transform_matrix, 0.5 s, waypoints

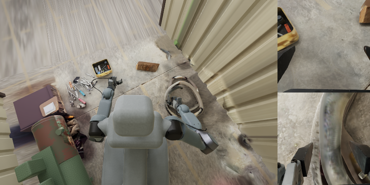R 333 -344 81, 50 23 -83, 16 -97 -17, 59. L 536 220 215, 79 -11 -60, -15 -99 -2, 101. Camera -47 -21 1514, 31 1 -95, 2 -100 0
right matrix: 0.849 0.159 0.504 0.333 0.047 -0.973 0.228 -0.344 0.526 -0.170 -0.833 0.081; gripper: 0.059
left matrix: 0.595 -0.151 0.789 0.536 -0.103 -0.988 -0.111 0.220 0.797 -0.015 -0.604 0.215; gripper: 0.101

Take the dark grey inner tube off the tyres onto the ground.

right matrix: 0.850 0.158 0.503 0.333 0.047 -0.973 0.227 -0.344 0.525 -0.170 -0.834 0.078; gripper: 0.000
